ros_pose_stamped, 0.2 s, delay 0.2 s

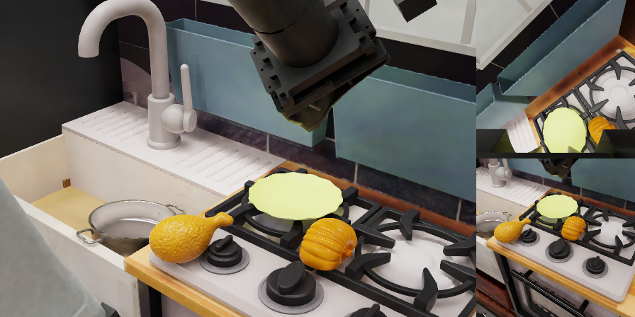R 330 34 157, 73 -2 -69, -46 -76 -46, 31. Camera -146 -274 398, 69 56 -46, 63 -77 0
pose: {position: {x: 0.3300, y: 0.0335, z: 0.1571}, orientation: {x: -0.860, y: 0.324, z: -0.374, w: 0.129}}
gripper: {position: 0.0311}

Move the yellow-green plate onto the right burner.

pose: {position: {x: 0.3269, y: 0.0608, z: 0.1075}, orientation: {x: -0.699, y: 0.603, z: -0.300, w: 0.241}}
gripper: {position: 0.0309}
